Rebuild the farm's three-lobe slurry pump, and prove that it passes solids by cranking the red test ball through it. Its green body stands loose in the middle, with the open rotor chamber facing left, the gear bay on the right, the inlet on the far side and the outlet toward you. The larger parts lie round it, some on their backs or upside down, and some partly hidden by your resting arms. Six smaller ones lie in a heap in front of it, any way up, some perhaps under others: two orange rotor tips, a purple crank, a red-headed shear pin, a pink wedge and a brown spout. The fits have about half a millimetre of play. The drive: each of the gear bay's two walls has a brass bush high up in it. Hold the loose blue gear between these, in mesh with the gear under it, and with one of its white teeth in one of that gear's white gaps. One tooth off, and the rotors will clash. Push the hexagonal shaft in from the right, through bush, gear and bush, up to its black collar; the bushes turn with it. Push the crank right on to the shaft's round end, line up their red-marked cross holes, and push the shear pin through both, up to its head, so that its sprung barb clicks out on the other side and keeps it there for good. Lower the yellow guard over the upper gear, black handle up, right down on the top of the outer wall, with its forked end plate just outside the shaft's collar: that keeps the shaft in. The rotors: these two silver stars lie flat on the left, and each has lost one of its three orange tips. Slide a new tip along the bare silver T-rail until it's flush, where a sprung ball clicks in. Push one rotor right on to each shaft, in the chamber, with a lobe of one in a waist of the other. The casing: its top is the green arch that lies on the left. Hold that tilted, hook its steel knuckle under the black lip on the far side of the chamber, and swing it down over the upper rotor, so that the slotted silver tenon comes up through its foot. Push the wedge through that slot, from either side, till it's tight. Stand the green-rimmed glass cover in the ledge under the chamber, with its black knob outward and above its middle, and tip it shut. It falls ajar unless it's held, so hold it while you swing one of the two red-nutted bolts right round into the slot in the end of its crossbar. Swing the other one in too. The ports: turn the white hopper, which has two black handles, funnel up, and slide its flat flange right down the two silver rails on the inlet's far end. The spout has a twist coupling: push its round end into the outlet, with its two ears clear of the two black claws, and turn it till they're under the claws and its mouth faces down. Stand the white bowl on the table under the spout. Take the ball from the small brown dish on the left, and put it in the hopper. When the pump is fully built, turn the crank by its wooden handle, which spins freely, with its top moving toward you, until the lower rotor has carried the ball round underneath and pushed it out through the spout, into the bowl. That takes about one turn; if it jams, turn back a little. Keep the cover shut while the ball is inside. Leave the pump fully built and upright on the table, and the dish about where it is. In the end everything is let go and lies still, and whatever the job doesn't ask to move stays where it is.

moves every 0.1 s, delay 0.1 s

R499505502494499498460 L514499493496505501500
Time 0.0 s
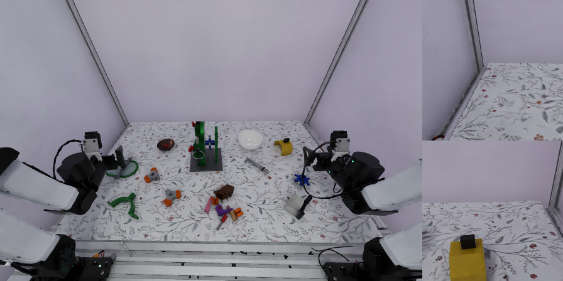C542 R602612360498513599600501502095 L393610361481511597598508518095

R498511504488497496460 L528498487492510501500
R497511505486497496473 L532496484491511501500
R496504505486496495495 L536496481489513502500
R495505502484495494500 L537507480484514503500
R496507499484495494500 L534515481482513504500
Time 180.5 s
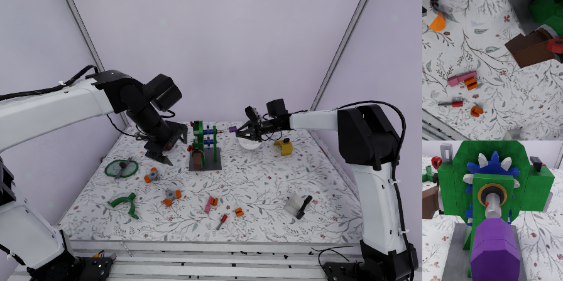C542 R523609380403525500497492600019 L471592333529594516545471585082

R494503496491497503490 L500502500
R493503498492498503490 L500502500
R491503496493497503490
R490503496494497503490
R492503495495496503490
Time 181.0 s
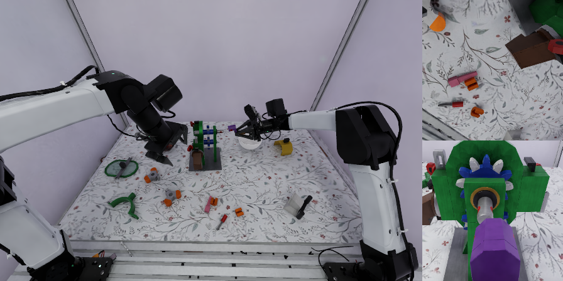C542 R522609381403524499499497600019 L471592334529594516545472585082

R495503496495497502490
R498502496496497502490
R498501496496497502490
R498501496497497502490
R498501496497497502490
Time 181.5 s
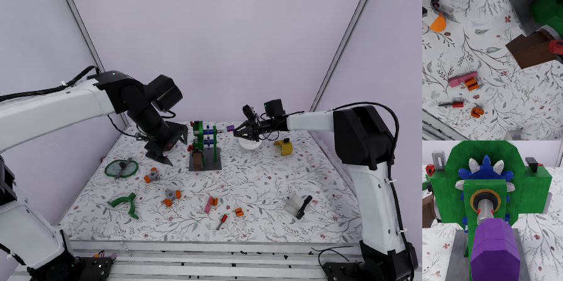C542 R521610381403523499499498600019 L471592334529594516545472585082

R499501495497497502490
R499501495497497502490
R499501495497498501490
R500500497
R500500498
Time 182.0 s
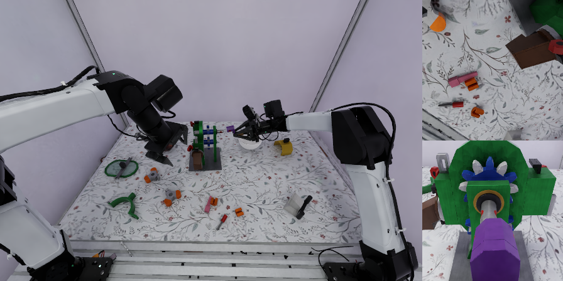C542 R521610381402521496496499600019 L471592334529594516545472585082

hold
hold
R500502499
hold
hold
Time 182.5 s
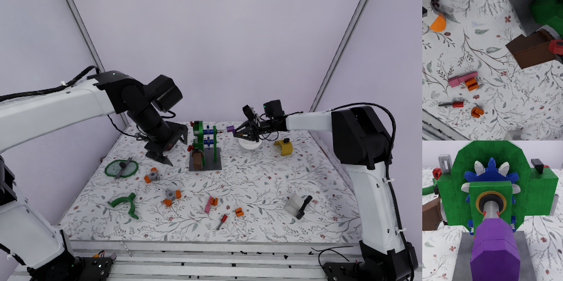C542 R521610380402521496496501600019 L471592334529594516545472585082

hold
R498501499497501500490
R496501497493502499490
R493501498494502499490
R491501498497501499490
R492500499
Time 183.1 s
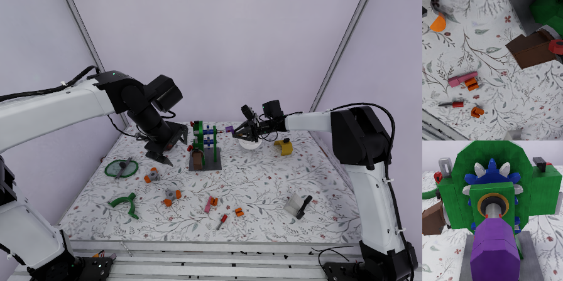C542 R519610379402521494496508600019 L471592334529594516545472585082

R493500501
R495500503502502500490
R497500504503503500490
R498502504503503500490
R499504503503503499490
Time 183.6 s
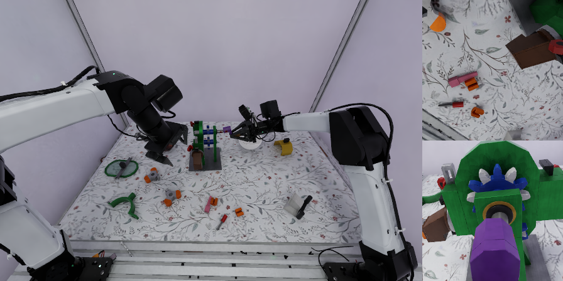C542 R517609378402521493495510599019 L471592334529594516545472585082

R499507503503502499490
R500509503503502499490
R500510503503502499490
R500512503503502499490
R500513504503502498490
R500514504503502498490
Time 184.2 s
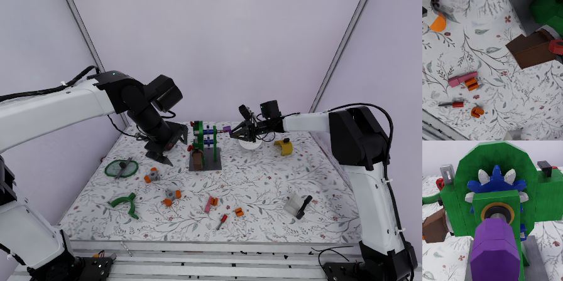C542 R517609378402520494495509599019 L471592334529594516545472585082

R499515503502502500490
R498516503502502502490
R497516502502502504490
R497515501501502505490
R497512500501501506490
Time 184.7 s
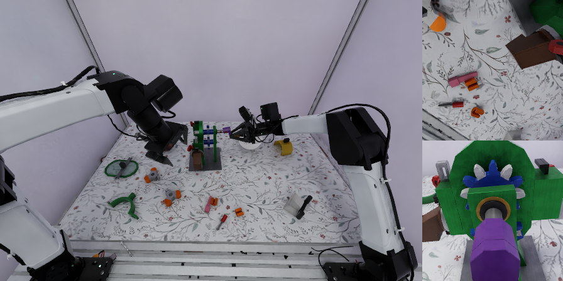C542 R516612379402517495496508600019 L471592334529594516545472585082

R497508500501501506490
R498508500500501507490
R498508500500501507490
R498508500500502507490
R498508500500502507490
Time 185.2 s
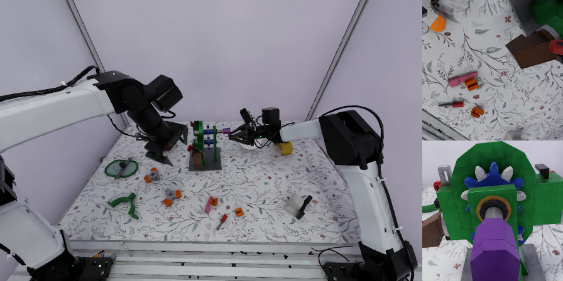C542 R516612379401509494495507600019 L471592334529594516545472585082

R498508500500502506490
R498508500500502506490
R498505499500502505490
R498502499499503503490
R496500500499503502490
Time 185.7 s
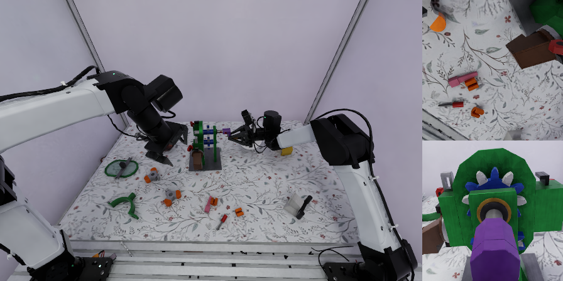C542 R515613379400502494494507600019 L471592334529594516545472585082

R494499501500503501490
R495499502501503501490
R496500502502503501490
R497500502503503501490
R497500503503503501490
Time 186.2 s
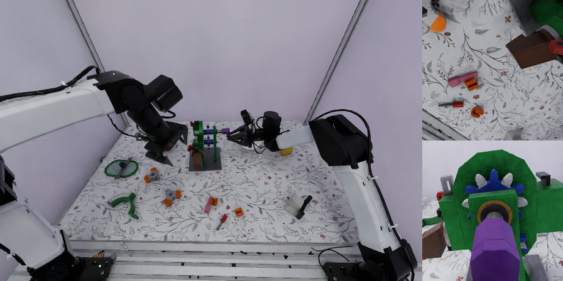C542 R514613379400501494494510599019 L471592334529594516545472585082

R497500503504503501490
R498499503504503501490
R498499502503503500490
R499500502502502500490
hold
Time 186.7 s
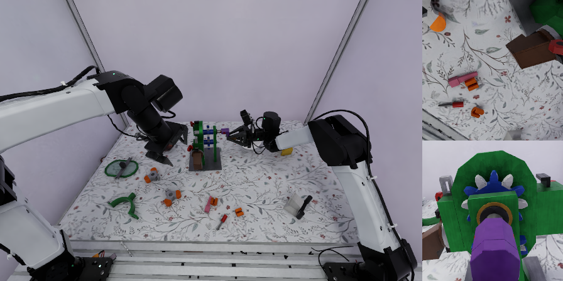C542 R513613379400501494494509599019 L471592334529594516545472585082

hold
R502500501
hold
hold
hold
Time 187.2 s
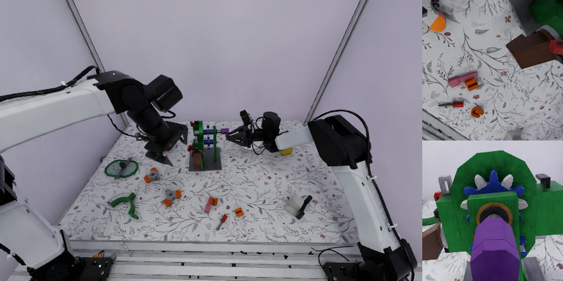C542 R513613379400501495495508600019 L471592334529594516545472585082

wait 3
R499499501
R496499501
R493499501
R491499501500501500490
R488499501
R487499501
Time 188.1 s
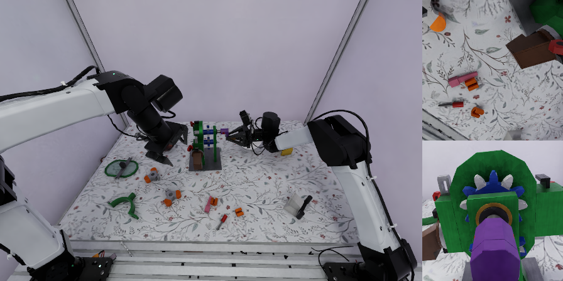C542 R513613379400501495496507600019 L471592334529594516545472585082

R489499501
R492499501
R494499502
R495499502
R495499502
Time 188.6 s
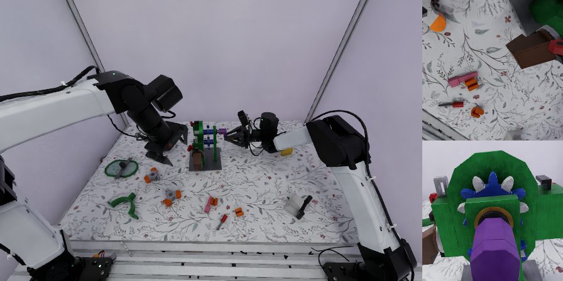C542 R511613379400501497497507600019 L471592334529594516545472585082

R495499502
R495499501
R497500501
R498499501
R498499501
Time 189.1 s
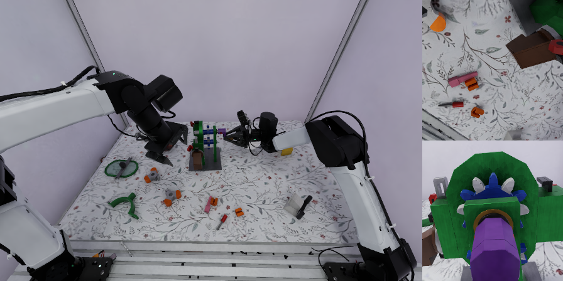C542 R510613379400501496496506600019 L471592334529594516545472585082

R498499501
R498499501
R498499501
R498499501
R498499501
R498499501
R498499501
hold
R500500501500501500526
R501500501500500500526
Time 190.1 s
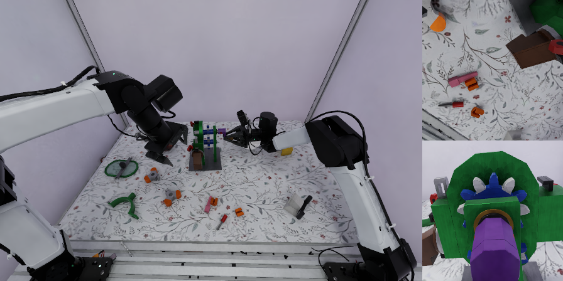C542 R510613379400501495495507600020 L471592334529594516545472585082

R501500501500500500523
R504503499
R507505500
R507506500
R507506500
R507506500
R506505499
R504505498
R504505498
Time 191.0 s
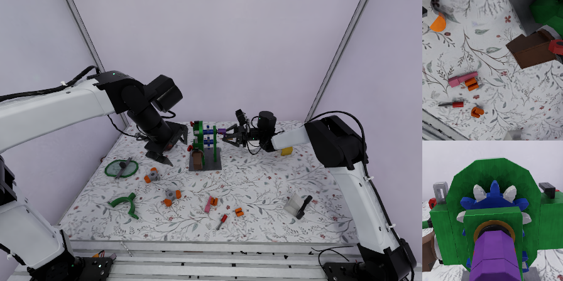C542 R508612379400501495495506600043 L471592334529594516545472585082

R503503500
R502501500
hold
hold
hold
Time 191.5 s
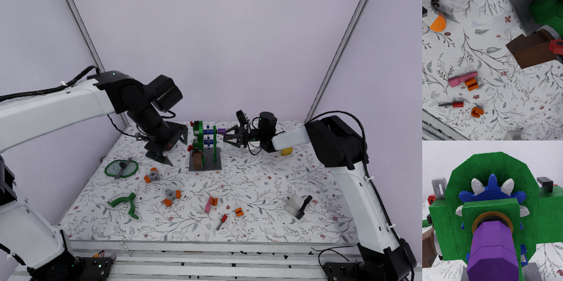C542 R509613379400501496496507600043 L471592334529594516545472585082

hold
R513500500
R526500501
R538487504501501498500
R544469507504502496500
R540443499507501494500
R534418488511499493500
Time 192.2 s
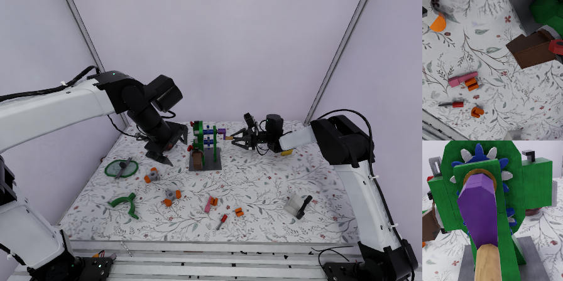C542 R521617381400505498499514599043 L471592334529594516545472585082

R519425483512497495500
R518431473510496495500
R519443465507496494500
R522448452504495492500
R523440442506494493500
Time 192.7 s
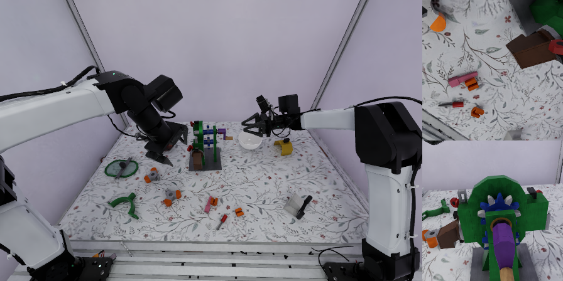C542 R531596374401515497499507600043 L471592334529594516545472585082

R517447455507495496500
R507463453508493494500
R498480453507491491500
R495490453506491489500
R487499457507490488500
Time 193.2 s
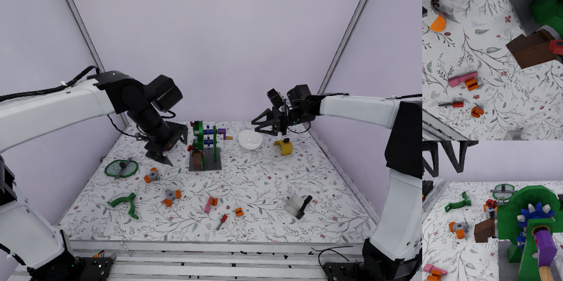C542 R535587361403523493494504600043 L471592334529594516545472585082

R479504461510488488500
R474511466511487488500
R481507476509491491500
R482513479509491491500
R483520480508490491500
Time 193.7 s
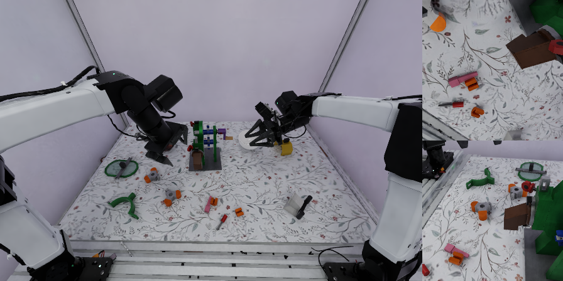C542 R528593350408536482481501598043 L471592334529594516545472585082

R479528476507488489500
R482524479505490491500
R484529477504489490500
R486532476505489490500
R484535473505487489500
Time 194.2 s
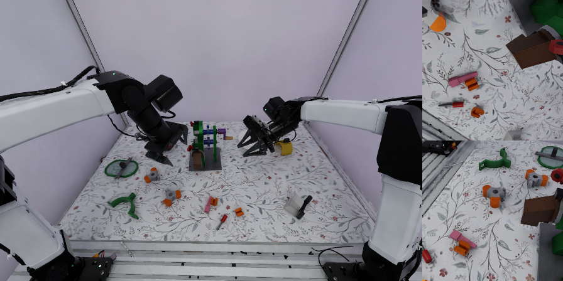C542 R522602343416547475469496595043 L471592333529594516545472585082

R483539468505485488500
R484539467506483488500
R488536468506484488500
R490535468506484488500
R492536466507483488500
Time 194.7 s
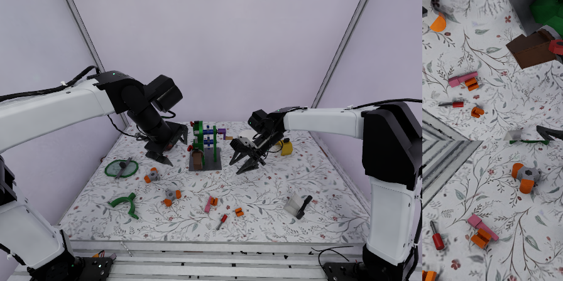C542 R515616332428560464452496588043 L471592333529594516545472585082

R494532469506484490500
R496532468506483490500
R497529470505484490500
R499526471505484490500
R500519476504487492500
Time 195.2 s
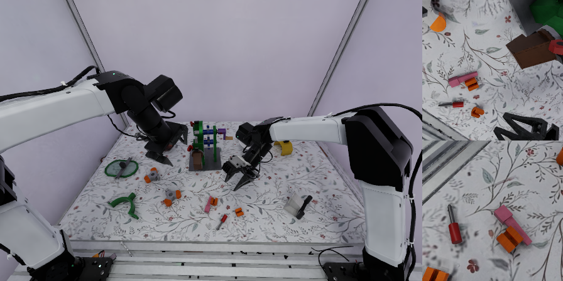C542 R512627323443569457437496577043 L471592333529594516545472585082

R502516478503489493500
R503514481503490494500
R503513481502490494500
R502512482502491495500
R502511482501492495500
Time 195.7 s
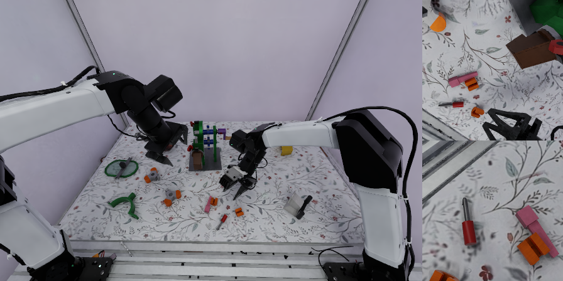C542 R512632318451574454429497571043 L471592333529594516545472585082

R503509484501492495500
R502508485501493496500
R502508485501493496500
R502507486500493496500
R501505488500494497500
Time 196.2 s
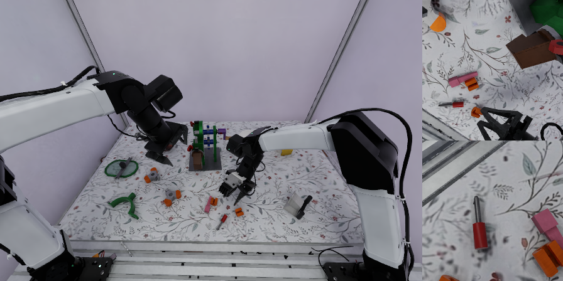C542 R512635315456576453425498567043 L471592333529594516545472585082

R501503490500495497500
R501501491500496498500
R501499492500497498500
R501498492499497498500
R501498493
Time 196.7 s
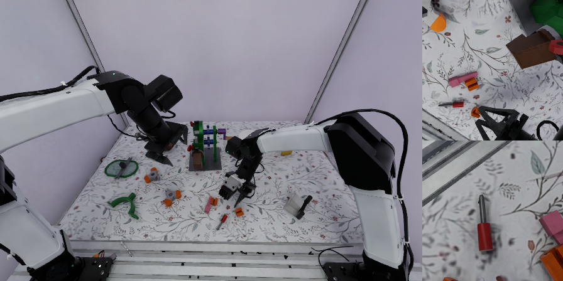C542 R512636314458577452424499565043 L471592333529594516545472585082

R501498495
R500498499
R499498501
R498498502
R498498503
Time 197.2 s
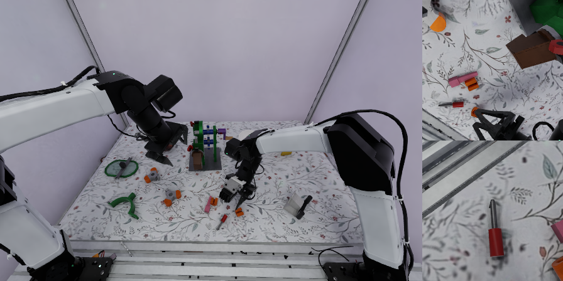C542 R513636312460577450423501563043 L471592333529594516545472585082

R498499503
R498499502
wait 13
R495507493501498501500
R491513487501496501500
R488517484501495501500
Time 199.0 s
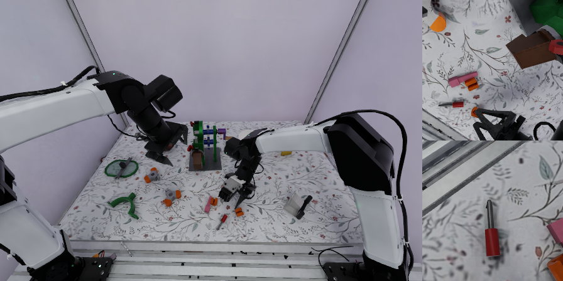C542 R512636312460577451422500563043 L471592333529594516545472585082

R490521483501496500500
R494521487
R497519492
R498515496500500499500
R499514496
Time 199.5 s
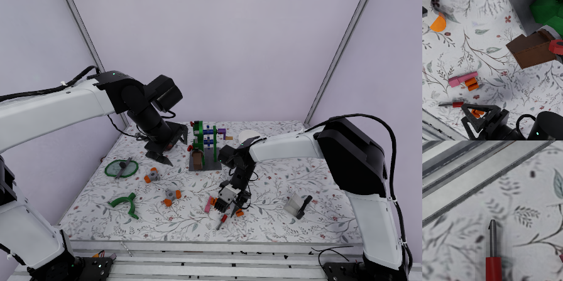C542 R508641307462577449419499559043 L471592333529594516545472585082

R499514495
R499513495
R499513494
R500512494
R501511495
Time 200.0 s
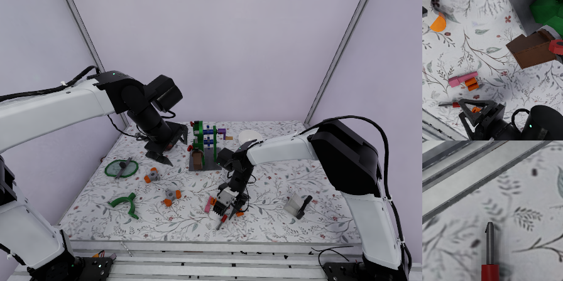C542 R507644306462577449418499558043 L471592333529594516545472585082

R502508496
R503507497
R503506496
R503506496
R503505497
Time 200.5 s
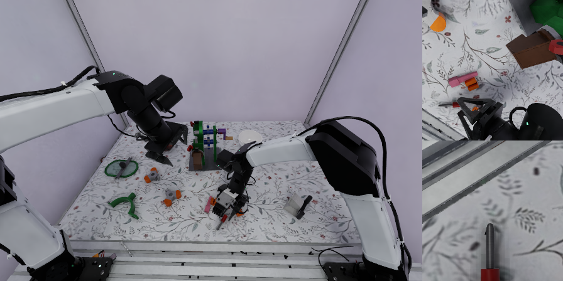C542 R507645306463577449419499558043 L471592333529594516545472585082

R501503499
hold
hold
hold
hold
